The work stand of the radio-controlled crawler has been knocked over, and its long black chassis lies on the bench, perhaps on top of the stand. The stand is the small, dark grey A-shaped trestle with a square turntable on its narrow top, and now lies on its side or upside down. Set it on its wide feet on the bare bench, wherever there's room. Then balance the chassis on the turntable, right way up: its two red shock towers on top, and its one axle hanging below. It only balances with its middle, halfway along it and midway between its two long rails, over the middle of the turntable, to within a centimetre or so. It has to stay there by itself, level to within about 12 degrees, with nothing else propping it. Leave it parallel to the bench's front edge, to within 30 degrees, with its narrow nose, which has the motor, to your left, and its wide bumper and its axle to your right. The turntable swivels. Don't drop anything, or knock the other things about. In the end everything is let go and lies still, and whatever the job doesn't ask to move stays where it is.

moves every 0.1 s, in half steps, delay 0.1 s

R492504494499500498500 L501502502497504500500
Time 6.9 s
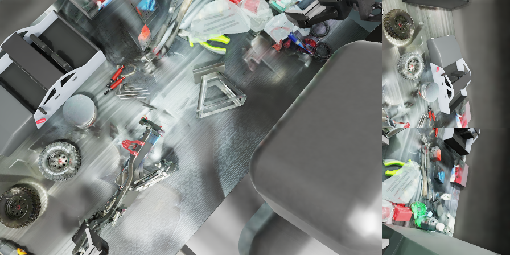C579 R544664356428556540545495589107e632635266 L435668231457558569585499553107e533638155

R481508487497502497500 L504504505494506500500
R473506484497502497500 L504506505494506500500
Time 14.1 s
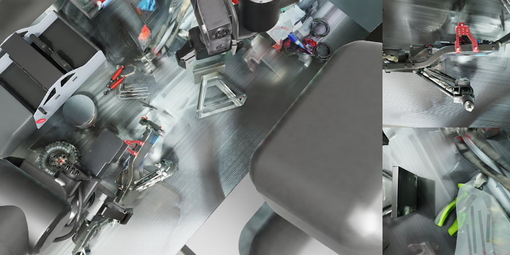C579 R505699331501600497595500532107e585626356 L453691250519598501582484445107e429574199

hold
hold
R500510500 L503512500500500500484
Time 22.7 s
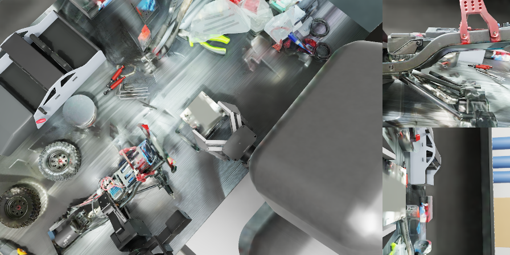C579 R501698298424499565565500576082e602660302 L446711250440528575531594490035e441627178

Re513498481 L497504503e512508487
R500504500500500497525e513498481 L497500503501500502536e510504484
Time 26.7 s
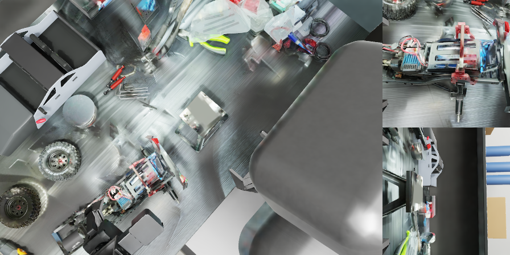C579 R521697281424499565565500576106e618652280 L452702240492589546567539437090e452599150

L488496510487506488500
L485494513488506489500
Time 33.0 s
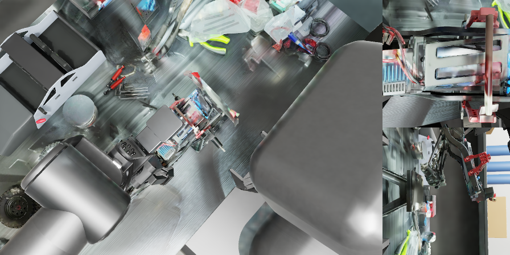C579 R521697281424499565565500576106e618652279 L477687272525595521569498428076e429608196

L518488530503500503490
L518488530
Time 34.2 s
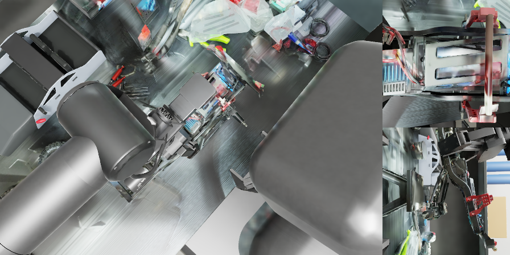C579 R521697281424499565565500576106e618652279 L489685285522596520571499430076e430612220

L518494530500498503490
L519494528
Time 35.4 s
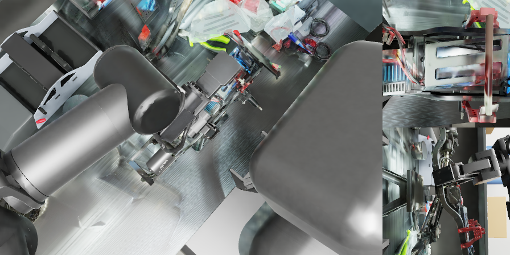C579 R521697281424499565565500576106e618652279 L498688294518597517573499432076e435608238

L506506513
L506504510498500501490
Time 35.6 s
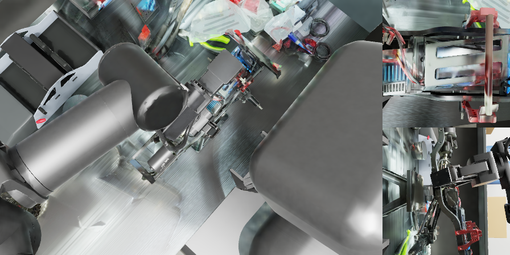C579 R521697281424499565565500576106e618652279 L498689295516597517573499432076e436608240

L508504509
L508502509
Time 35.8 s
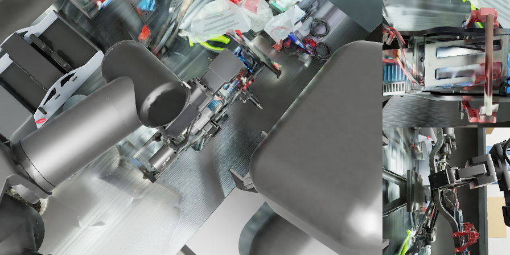C579 R521697281424499565565500576106e618652279 L499690295516597516573499432076e437608241

L508502509500500500490e505490515
L506502510e506490516
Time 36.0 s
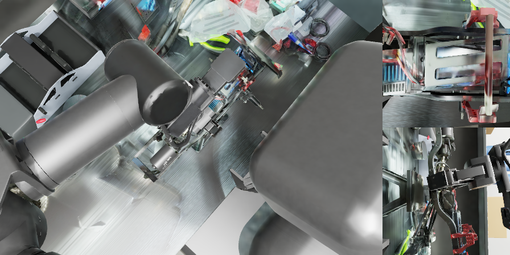C579 R521697281424499565565500576106e618652279 L500691296516598515573499432076e438608242

L505502512500500503490
L505502512
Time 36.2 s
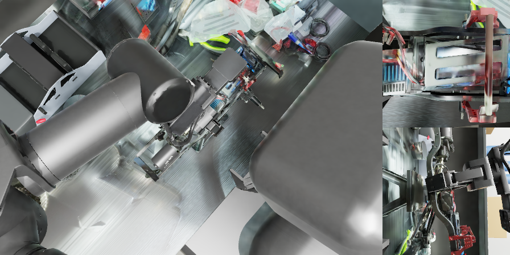C579 R521697281424499565565500576106e618652279 L500692296515598514573499432076e438608244

L506502510
L505502509500500500490
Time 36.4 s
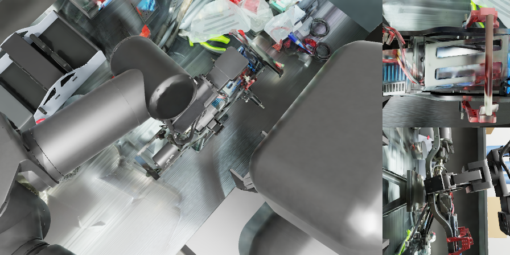C579 R521697281424499565565500576106e618652279 L500692297514598514573499432076e439608245

L508504509
L508502509500500500490
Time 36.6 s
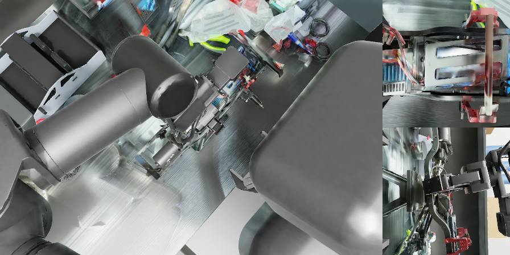C579 R521697281424499565565500576106e618652279 L501693297514598513573499432076e440608246

L505500506
L502496506
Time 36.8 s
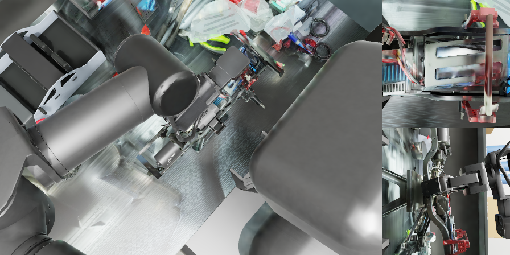C579 R521697281424499565565500576106e618652279 L501694297514598513573499432076e440608246

L502496506
L502496506
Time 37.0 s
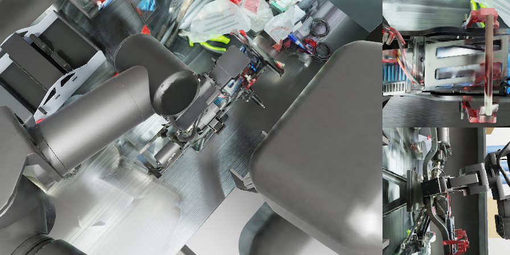C579 R521697281424499565565500576106e618652279 L501694298514598513573499432076e440608247

L502496506
L501496504
L501496504
L501496504
L501500504
L501504504
L503508503
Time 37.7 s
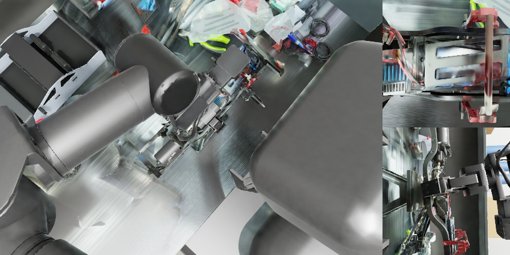C579 R521697281424499565565500576106e618652279 L501694298514598513573499432076e440609247

L503510500
L503510500
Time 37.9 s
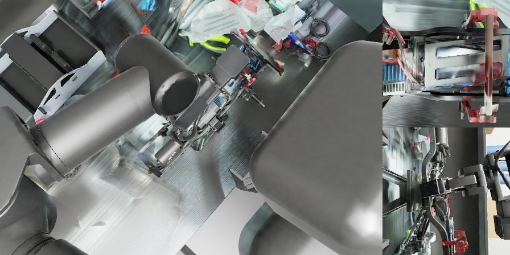C579 R521697281424499565565500576106e618652279 L501695298514598514573499432076e441609247

L503510500
L501510502
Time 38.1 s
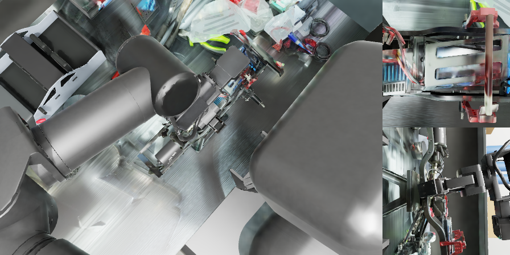C579 R521697281424499565565500576106e618652279 L501696298514598514573499432076e441610247

L500510500
L500510500
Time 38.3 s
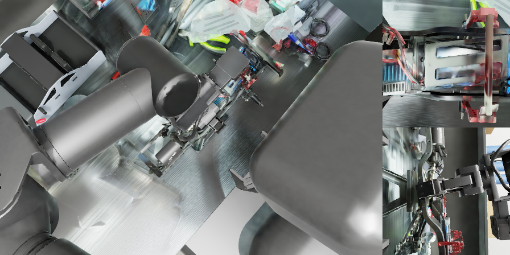C579 R521697281424499565565500576106e618652279 L501697298514598514573499432076e441610247

L502508499
L502508499
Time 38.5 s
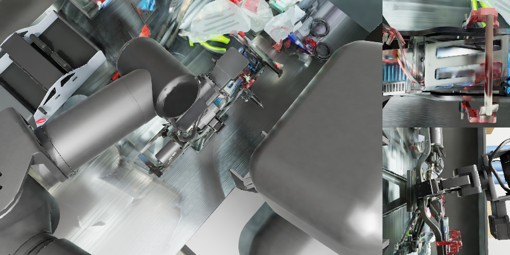C579 R521697281424499565565500576106e618652279 L501697298514598514573499432076e441611247

L501508502
L500506500
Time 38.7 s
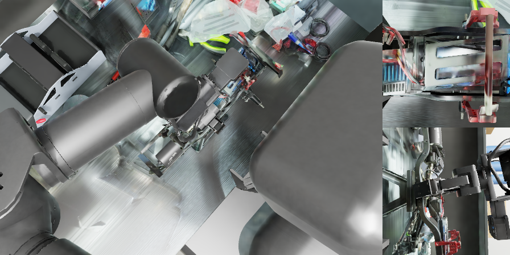C579 R521697281424499565565500576106e618652279 L501698298514598514573499432076e441611247

L500506500
L500506497
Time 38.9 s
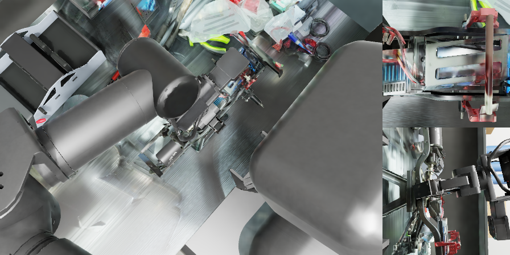C579 R521697281424499565565500576106e618652279 L502698299514598514573499432076e441611247

L500506497
L500506497
L500506497
L500506497
L500506497
L500504497
L500504497
L499502496
L499500496
L499500496498500501531
L499502496498500501531
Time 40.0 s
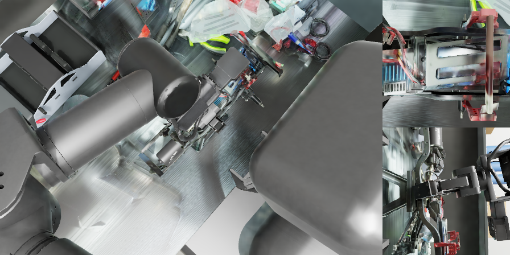C579 R521697281424499565565500576106e618652279 L502698299514598514573499432077e441611247

L497502497498500501527
L496502498498500501510
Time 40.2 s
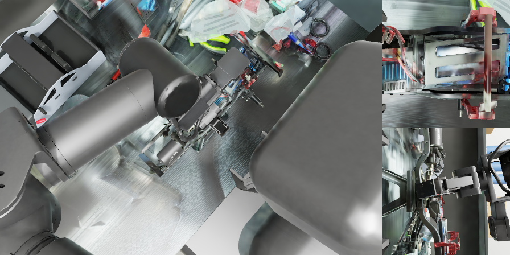C579 R521697281424499565565500576106e618652279 L502698299514598514573499432101e441611247

L497502497
L497502497
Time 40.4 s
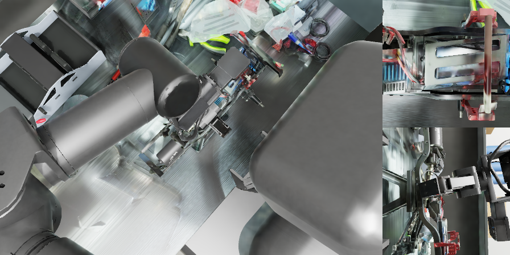C579 R521697281424499565565500576106e618652279 L502698299514598514573499432106e441611247

L496502495
L496502495
L491456489
L484408482
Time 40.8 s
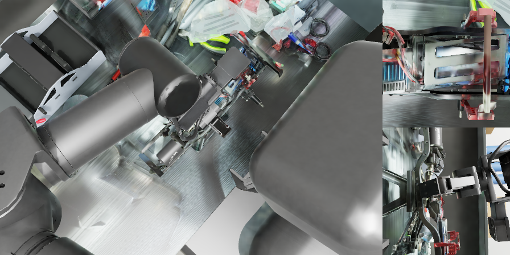C579 R521697281424499565565500576106e618652279 L502696298514598513573498432106e441610247

L480382489
L478382487
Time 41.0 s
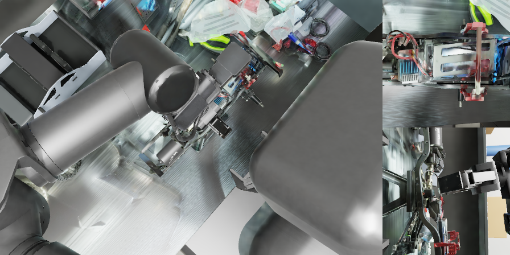C579 R521697281424499565565500576106e618652279 L501686296515598512574498432106e439604246

L483430493
L487478501e495468494
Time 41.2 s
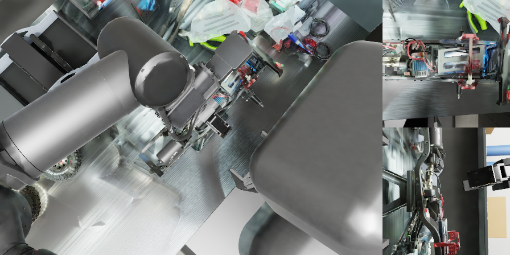C579 R521697281424499565565500576106e618652279 L499676295515598513573498432106e437598245

L496504495e499486498
L495504494
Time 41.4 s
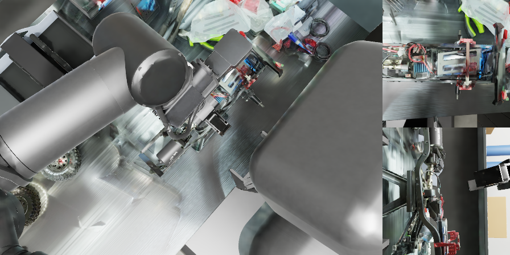C579 R521697281424499565565500576106e618652279 L499674296514598514574499432106e437595244

L498504494
L497502497
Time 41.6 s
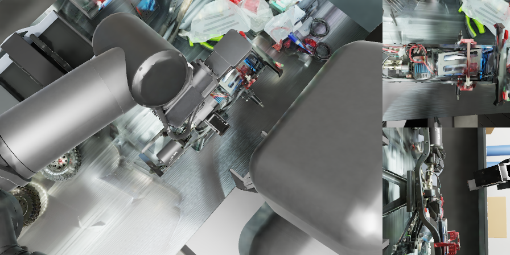C579 R521697281424499565565500576106e618652279 L499674296514598514573499432106e437595244

L497502497
L496502495
L496504495
L496504495
L496504495
L496504495
L498502494
L499502496
hold
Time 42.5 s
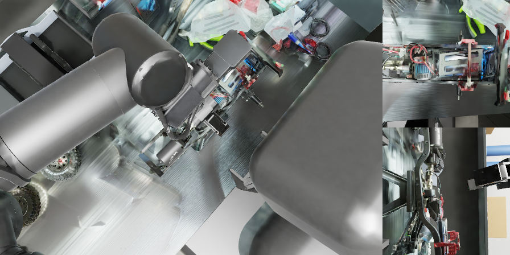C579 R521697281424499565565500576106e618652279 L498674295514598514573499432106e437594244

hold
hold
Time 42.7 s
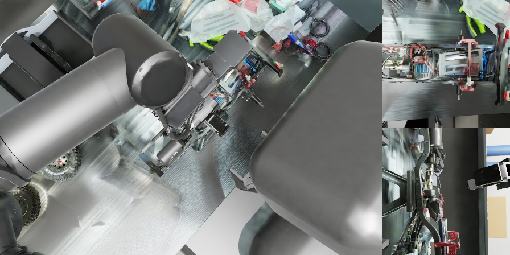C579 R521697281424499565565500576106e618652279 L499674295514598514573499432106e437594244

hold
hold
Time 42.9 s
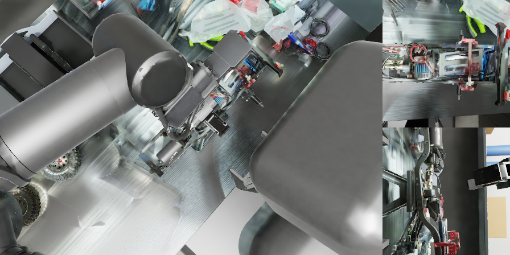C579 R521697281424499565565500576106e618652279 L498674295514598513573499432106e437595244

hold
hold
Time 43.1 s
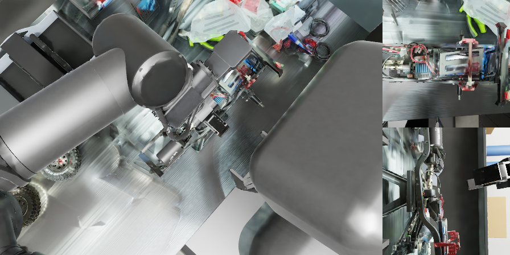C579 R521697281424499565565500576106e618652279 L498674295514598513573499432106e437595244

hold
hold
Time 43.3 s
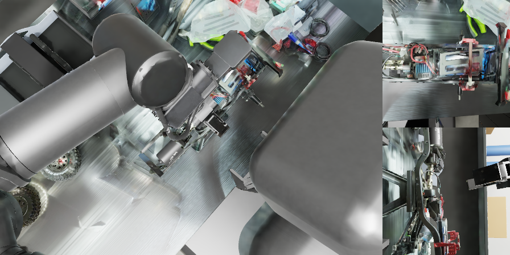C579 R521697281424499565565500576106e618652279 L498674295514598513573499432106e437595244

hold
hold
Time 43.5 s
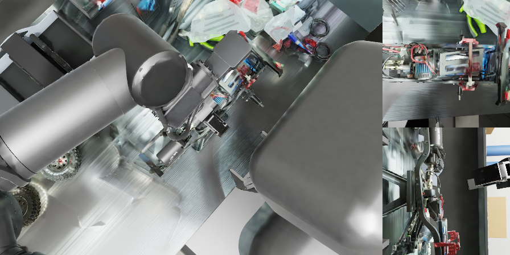C579 R521697281424499565565500576106e618652279 L498674295514598513573499432106e437594244

done
